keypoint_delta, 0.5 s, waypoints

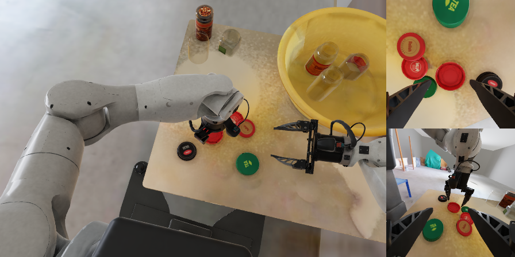R 240 708 204, -93 29 20, 16 -16 97, 76. L 63 806 281, 0 100 -1, -68 0 -74, 82. Camera 860, 0 94 33, 100 0 0

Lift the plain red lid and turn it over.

R500500500499501496500499505 L501536500497500497503500503
